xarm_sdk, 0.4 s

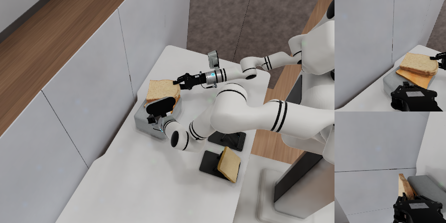R 500 -111 145, 87 45 -19, -17 -8 -98, 19. L 525 77 159, 55 -56 -62, -72 -70 0, 2. Camera 262 628 1021, 21 -55 -81, -94 -35 0
right.set_servo_cartesian([499.9, -110.7, 144.6, -101.0, 0.4, -62.9])
right.set_gripper_position(256)
left.set_servo_cartesian([524.7, 76.6, 159.0, 179.8, -51.7, -45.6])
left.set_gripper_position(29)

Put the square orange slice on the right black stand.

right.set_servo_cartesian([500.4, -110.2, 169.4, -101.0, 0.4, -62.5])
right.set_gripper_position(137)
left.set_gripper_position(26)
